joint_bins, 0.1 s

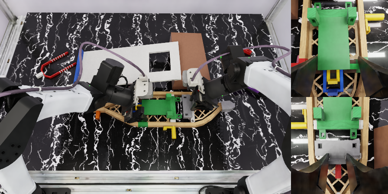R joints 5 100 62 -48 -45 -83, 299 -183 61, 0 70 -71, 100 0 0, 31. L joints -35 111 56 8 47 37, 291 -22 38, -3 -87 -50, -100 3 1, 74. Camera -10 -11 724, 45 -1 -89, 0 -100 1

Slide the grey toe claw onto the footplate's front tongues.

128 128 128 128 128 128 52 127 129 128 130 127 126 222
